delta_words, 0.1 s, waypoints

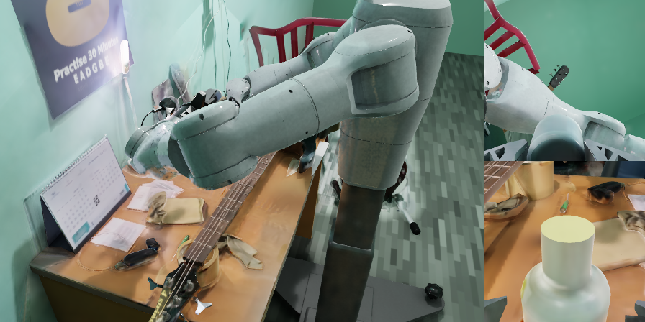R -68 705 1013, -25 36 -90, -97 0 26, 68. L -71 483 968, 46 -7 88, 34 -91 -25, 29. Camera 775, 0 57 82, 100 0 0

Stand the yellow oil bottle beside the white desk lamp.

R right 1 down 3 near 4 tipaway 0 close 1 L right 0 tipaway 0 close 29
